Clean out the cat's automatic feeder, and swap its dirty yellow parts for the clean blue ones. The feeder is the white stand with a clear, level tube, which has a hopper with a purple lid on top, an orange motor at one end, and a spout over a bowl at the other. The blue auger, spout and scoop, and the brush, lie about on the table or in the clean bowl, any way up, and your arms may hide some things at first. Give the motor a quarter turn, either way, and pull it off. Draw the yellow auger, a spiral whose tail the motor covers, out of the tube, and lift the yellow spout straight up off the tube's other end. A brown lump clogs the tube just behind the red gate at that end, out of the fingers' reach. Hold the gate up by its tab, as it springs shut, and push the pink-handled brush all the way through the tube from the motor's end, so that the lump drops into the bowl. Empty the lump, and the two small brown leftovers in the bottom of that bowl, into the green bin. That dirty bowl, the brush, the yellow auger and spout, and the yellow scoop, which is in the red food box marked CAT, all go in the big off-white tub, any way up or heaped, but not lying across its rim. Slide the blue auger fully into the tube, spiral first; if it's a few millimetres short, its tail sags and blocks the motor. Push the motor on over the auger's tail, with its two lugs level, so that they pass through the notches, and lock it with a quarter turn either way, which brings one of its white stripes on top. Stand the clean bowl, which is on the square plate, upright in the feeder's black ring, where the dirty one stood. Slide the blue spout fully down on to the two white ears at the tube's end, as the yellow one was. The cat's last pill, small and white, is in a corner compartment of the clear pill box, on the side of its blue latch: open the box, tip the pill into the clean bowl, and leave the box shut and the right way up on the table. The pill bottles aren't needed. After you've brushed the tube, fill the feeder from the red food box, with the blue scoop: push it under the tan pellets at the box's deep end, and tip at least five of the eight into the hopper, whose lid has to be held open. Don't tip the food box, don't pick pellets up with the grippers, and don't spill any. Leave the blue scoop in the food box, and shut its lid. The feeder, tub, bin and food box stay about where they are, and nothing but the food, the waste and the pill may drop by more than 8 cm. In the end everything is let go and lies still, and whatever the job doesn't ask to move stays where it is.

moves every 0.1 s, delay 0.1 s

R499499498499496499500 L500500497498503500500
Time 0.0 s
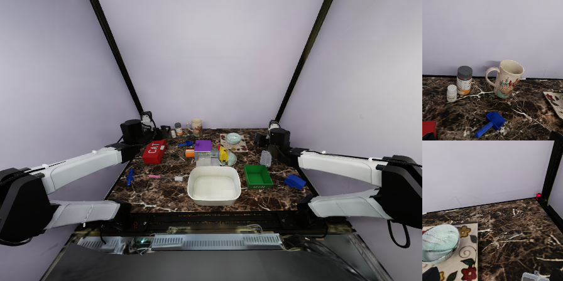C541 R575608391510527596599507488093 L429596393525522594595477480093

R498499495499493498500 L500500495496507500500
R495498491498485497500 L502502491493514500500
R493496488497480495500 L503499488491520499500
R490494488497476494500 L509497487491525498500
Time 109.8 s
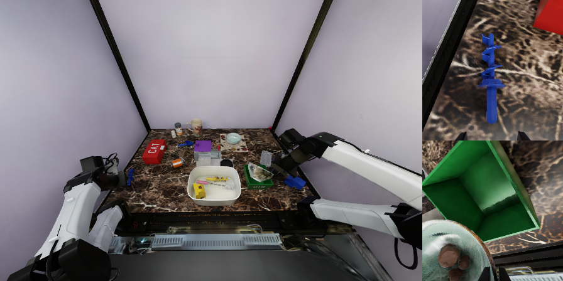C541 R569625335463593508574534442008 L382641338482582555595499533042

R489499489482514514493 L496506503
R489500489481514515493 L496506503
R488502488480513516493 L496506503
R488502488481513518493 L495504502501498502500
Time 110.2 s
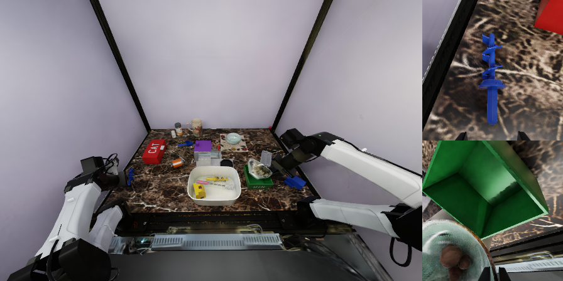C541 R567625334453588503559533427008 L381642338481582555594499533042

R487501489482513519493 L496504502
R486499491483512520493 L496505502
R486496493485511521493 L497505502
R486494494486511523493 L496505501
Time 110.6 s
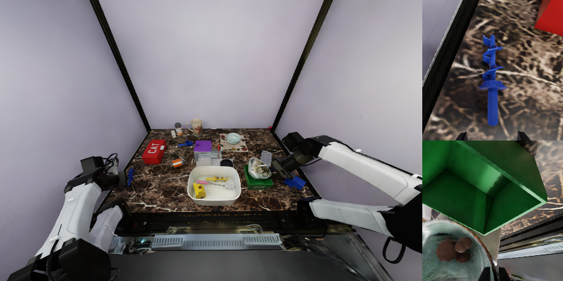C541 R566627333442581499543530415008 L381641338481581555594500533042

R486494494486511524493 L496505501
R486493494486510525493 L496504501
R486491494487509525493 L497504501
R488490495488509526493 L497504502
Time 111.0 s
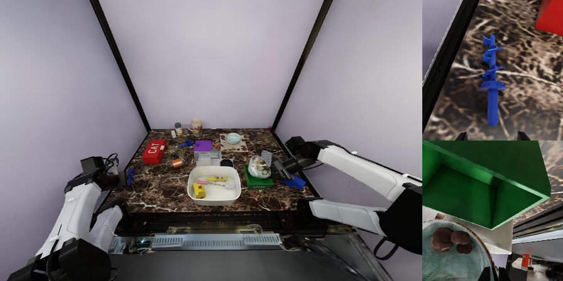C541 R564628333429570499526526407008 L381642338481581555594500533042

R489490495489509527493 L497504502
R490491496489509528493 L497504501
R491490496490508529493 L497504501
R491489497491507530493 L497504501
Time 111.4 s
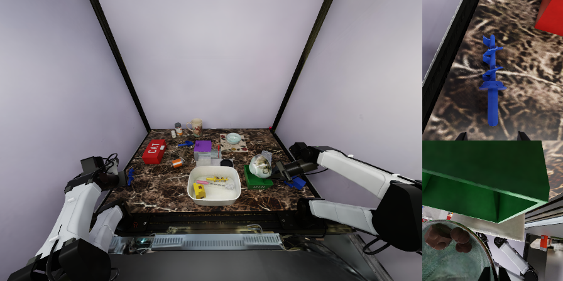C541 R564629334416554504508519402008 L381642338481581555594500533042

R492488497492507530493 L497505501
R492487497495505527493 L497505501
R492485497497504524493 L497504501
R492484498499502519493 L497504501
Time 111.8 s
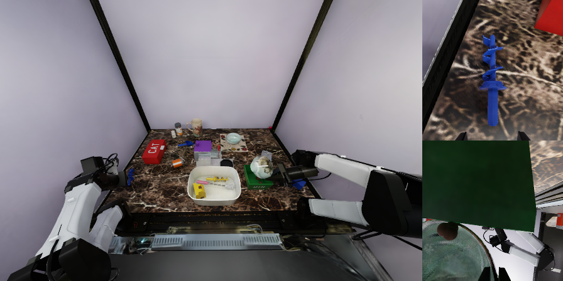C541 R564630334409541507499513401008 L381642338481581555594500533042

R493484497500501515493 L496504501
R494485497499500512493 L496504501
R494486496499500511493 L497504501
R494487496498500510493 L497504502
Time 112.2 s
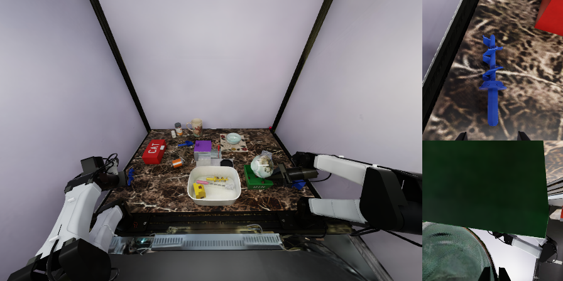C541 R563629334407537508497515401008 L381642338481581555594500533042

R494487495498500510493 L497504502
R495488495498500509493 L497504501
R495488495497500509493 L497504501
R495488495497500509493 L497504501
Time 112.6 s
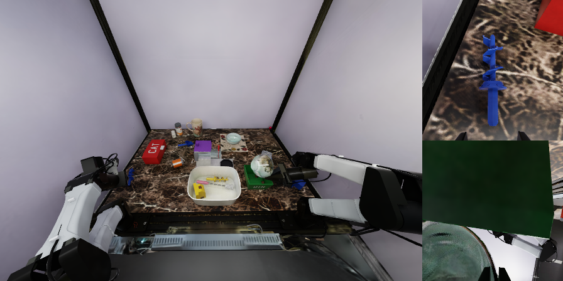C541 R563629334407536508497515401008 L381642338481581555594500533042

R495488495497500509493 L497504501
R495488495497500509493 L497504501
R495488495497500509493 L497504501
R495489496497500509493 L497504501
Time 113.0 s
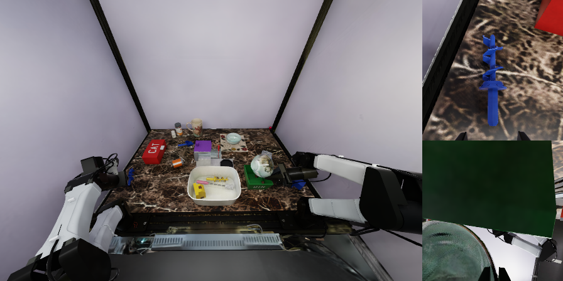C541 R563628334407535508497516401008 L381642338481581555594500533042

R496491496497500507493 L496504501
R497493497498500505493 L496504501
R498495497499500504493 L496504501
R498496498499500503493 L497504501
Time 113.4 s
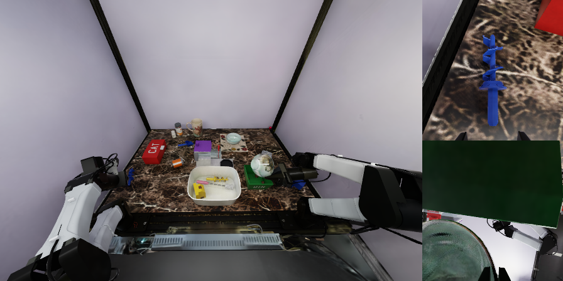C541 R563627334405531508497515401008 L381642338481581555594500533042

R498496498499500503493 L497504502
R498497498498500502493 L498504502
R498497498498500502493 L497504502
R499497498498500502493 L497504501
R499497498498500502493 L496504501
R499497498 L497504501
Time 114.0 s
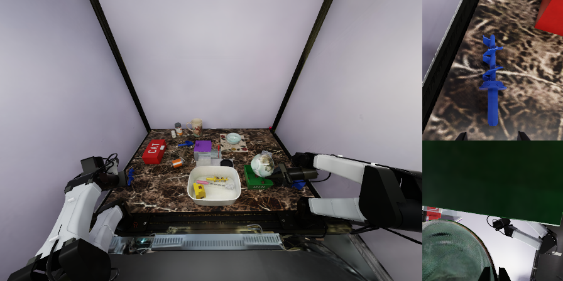C541 R562627334405531508497515401008 L381642338481581555594500533042

R499497498 L497504501
R499497499 L497504501
R499497499 L496504501
R499497499 L496504501
